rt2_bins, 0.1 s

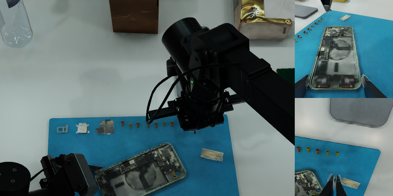R 379 -103 46, 1 1 -100, 20 -98 -1, 4. L 275 52 12, 38 -83 -41, -91 -41 0, 73. Camera 3 0 860, 47 -2 -88, -1 -100 2

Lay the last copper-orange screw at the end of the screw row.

0 132 126 124 128 128 121 255 128 128 128 128 128 128 73
